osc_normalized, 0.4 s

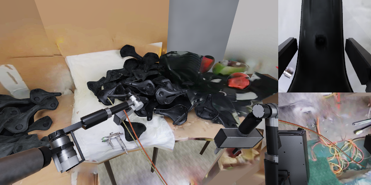R 462 -416 233, 1 1 -100, 0 -100 -1, 82. L 720 119 140, 19 24 -95, 79 -62 0, 49. Base. Camera 141 1 864, 78 1 -63, 1 -100 0

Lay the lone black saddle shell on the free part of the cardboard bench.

[0.000, 0.000, 0.000, 0.000, 0.000, 0.000, -1.00, -0.099, 0.387, 0.319, -0.010, -0.002, -0.299, 0.90, 0.001, -0.002, -0.006]
